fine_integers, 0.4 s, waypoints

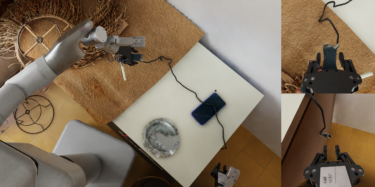R 315 -617 -69, 73 3 -68, 5 -100 1, 20. L 571 -41 108, 25 -51 -82, -90 -44 0, 46. Camera 233 -234 1204, 18 9 -98, 44 -90 0
31482,-61708,-6894,-28683,-727,-12496,2039,57091,-4104,10759,23124,-14453,7216,4605

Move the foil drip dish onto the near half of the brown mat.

31111,-61888,6131,-27448,-6758,-14298,2128,57079,-4117,10752,23125,-14452,7209,71
